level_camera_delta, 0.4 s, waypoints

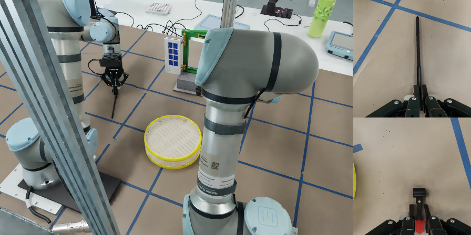R 165 912 829, 0 100 -1, 66 1 75, 17. L -279 909 1013, 1 87 -48, -100 0 -2, 7. Camera 928, 0 73 68, 100 0 0

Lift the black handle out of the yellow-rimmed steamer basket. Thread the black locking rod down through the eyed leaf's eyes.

R500463501513500514499 L500500500500500500493
